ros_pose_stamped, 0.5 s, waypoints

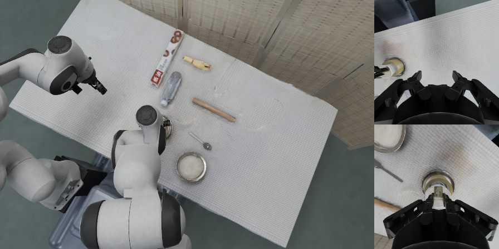R 383 -25 98, 11 8 -99, -50 87 1, 23. L 400 257 212, 0 0 -100, 22 98 0, 85. Camera 199 -273 1271, 21 11 -97, 46 -89 0
right_pose: {position: {x: 0.3830, y: -0.0249, z: 0.0982}, orientation: {x: -0.258, y: 0.964, z: 0.023, w: 0.063}}
right_gripper: {position: 0.0232}
left_pose: {position: {x: 0.3998, y: 0.2566, z: 0.2122}, orientation: {x: -0.111, y: -0.994, z: 0.002, w: 0.002}}
left_gripper: {position: 0.0850}

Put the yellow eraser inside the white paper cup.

right_pose: {position: {x: 0.3827, y: -0.0278, z: 0.0945}, orientation: {x: -0.262, y: 0.963, z: 0.017, w: 0.068}}
right_gripper: {position: 0.0000}
left_pose: {position: {x: 0.3997, y: 0.2566, z: 0.2120}, orientation: {x: -0.111, y: -0.994, z: 0.002, w: 0.002}}
